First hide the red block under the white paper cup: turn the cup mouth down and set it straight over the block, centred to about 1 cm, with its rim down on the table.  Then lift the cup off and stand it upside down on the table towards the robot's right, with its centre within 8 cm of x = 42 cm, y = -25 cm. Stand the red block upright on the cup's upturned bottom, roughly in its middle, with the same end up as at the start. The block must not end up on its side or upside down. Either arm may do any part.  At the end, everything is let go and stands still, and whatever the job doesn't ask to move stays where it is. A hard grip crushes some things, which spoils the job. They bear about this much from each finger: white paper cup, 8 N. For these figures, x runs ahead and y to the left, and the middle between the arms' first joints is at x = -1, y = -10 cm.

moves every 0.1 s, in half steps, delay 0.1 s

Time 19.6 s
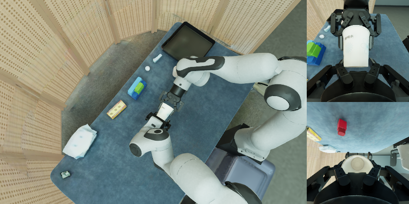C573 R511771312451543424584500445066e614661312 L509779308540570559583499445053e547658208

L501502502500502500493
hold
hold
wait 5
R498500501500502500519
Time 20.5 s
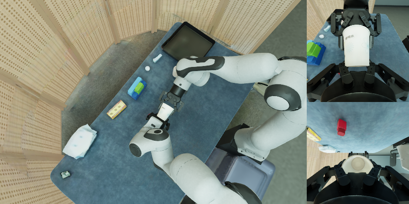C573 R511771312451543424584500445066e614661312 L509779308540570559583499444046e547658208

R500500503500502500519
R501498504500502500519
R502496506500502500507 L497500502
R511488519 L495500504
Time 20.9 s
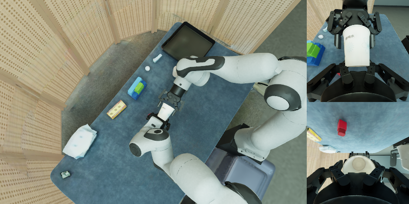C573 R511771313450543425583500445085e614661312 L510779308541570559583499444046e547658208

R523480532 L494500502
R542466554 L494500502
R559456571 L496502501
R576462588502500506500 L496502501498494497500
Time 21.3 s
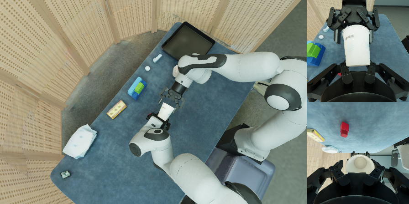C573 R513769318449543426583500444085e615660312 L510778308541570559583499444046e547658208

R587474595505504511500 L496502501495490494500
R600500600515514524500 L494502502486472478500
R611520602523520535500 L494502505479456464500
R611530588528522539500 L490502510468436446500
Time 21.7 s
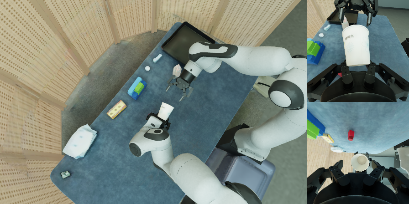C573 R525767338441544432578510438085e621659313 L510778308541570559587490451046e547659208

R603530574528526539500 L485502513463424433500
R573520546522520531500 L481500521459414423500
R549510524517514520500 L476502528458412419500
R522502504511506512500 L473502532457412417500
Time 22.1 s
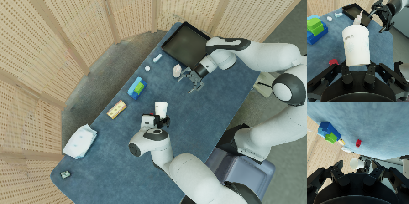C573 R539772350427540444567528432085e625658315 L508778309541568560588453494046e547659209

R506496491507502507500 L472504533456412416500
R502494486506502505500 L472506533457412413500
R502494486505502506500 L473506532457412413500
R501496484505502506500 L473504532457412413500
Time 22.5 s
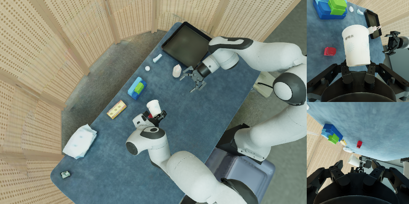C573 R540771351426540445567530432085e626658315 L506777313542566562554427542046e545661211

R501498484504502505500 L473504532457414413500
R504498485 L472502533457414410500
R503498490 L472502533457416410500
R502498496 L471502531457416410500
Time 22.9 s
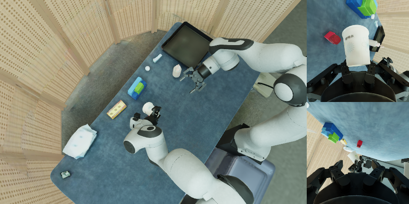C573 R540771349425539446566532432085e626658314 L503777316542564565503428569046e543662213

L471502531456416408500
L471502531456418408500
L472502533456420408500
L472502530461430419500
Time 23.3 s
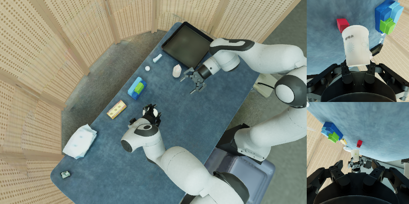C573 R540771349425539447566533432085e627657312 L500777319542561567440464571046e541664215

L476502528467438427500
L479502522478456449500
L483502517486468463500
L488500514494480477500
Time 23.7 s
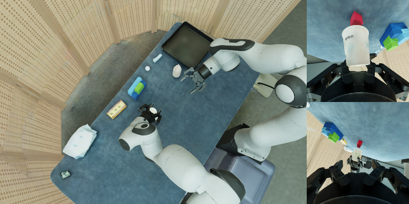C573 R540771349425539447565533432085e627657312 L498778321543560568419492558046e540666217

L488500511499488486500
L490500510502490489500
L490500510501492492500
L490500510501492492500
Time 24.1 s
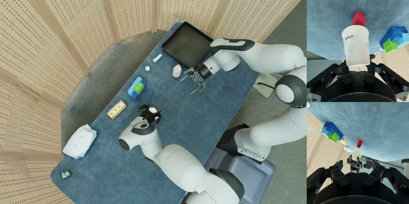C573 R540771349425539447565533432085e627657312 L498778322543559569416497555046e539666217

L491500509501494494500
L495500506
L498500504
hold
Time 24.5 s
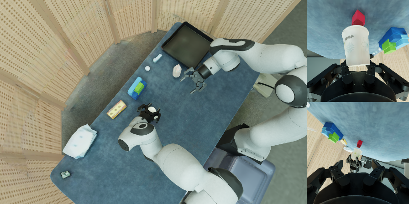C573 R540771349425539447565533432085e627657313 L497778323542557570415499552046e539667218

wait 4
R498498504
R498498504 L500502500501502502500
L497504500502502503500
L494506502505502504500
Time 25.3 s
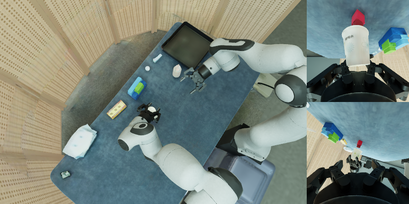C573 R540771349425539447565533432085e627657313 L497778323542557570414499552046e539667218

L492508503507502507500
L492510503507502507500
L493510500505502506500
L494508499504502505500
